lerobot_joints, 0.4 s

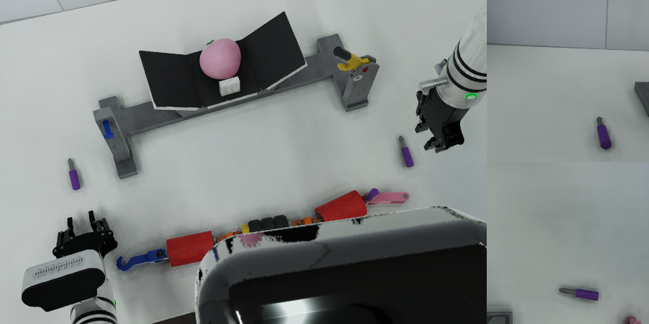R joints 47 65 -139 -95 -99 -73 -45, 299 -270 131, 0 0 -100, -100 -9 0, 22. L joints 18 -113 142 75 88 -38 -119, 324 246 21, 86 8 -51, 9 -100 0, 26. Camera 16 71 922, 36 -9 -93, -24 -97 0
{"right_j1.pos": 46.9, "right_j2.pos": 64.5, "right_j3.pos": -139.3, "right_j4.pos": -94.5, "right_j5.pos": -98.9, "right_j6.pos": -73.1, "right_j7.pos": -45.2, "right_grip.pos": 40, "left_j1.pos": 18.4, "left_j2.pos": -112.8, "left_j3.pos": 142.4, "left_j4.pos": 74.9, "left_j5.pos": 87.8, "left_j6.pos": -37.6, "left_j7.pos": -119.2, "left_grip.pos": 48}

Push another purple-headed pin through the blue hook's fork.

{"right_j1.pos": 46.9, "right_j2.pos": 64.5, "right_j3.pos": -139.3, "right_j4.pos": -94.5, "right_j5.pos": -98.9, "right_j6.pos": -73.1, "right_j7.pos": -45.2, "right_grip.pos": 41, "left_j1.pos": 17.5, "left_j2.pos": -113.1, "left_j3.pos": 141.4, "left_j4.pos": 75.2, "left_j5.pos": 86.5, "left_j6.pos": -36.7, "left_j7.pos": -117.6, "left_grip.pos": 49}
